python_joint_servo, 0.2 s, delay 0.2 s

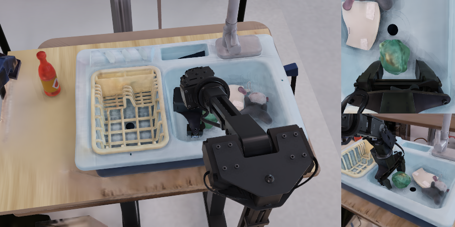R joints 2 -3 34 -7 43 -72, 298 -4 29, 26 -7 -96, -94 21 -27, 55. Camera -196 120 722, 59 -9 -80, -16 -99 0
arm.servo_j([0.034, -0.060, 0.600, -0.114, 0.758, -1.253])
arm.gripper.move(0.055)

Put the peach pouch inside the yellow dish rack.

arm.servo_j([0.032, -0.086, 0.575, -0.107, 0.804, -1.263])
arm.gripper.move(0.056)
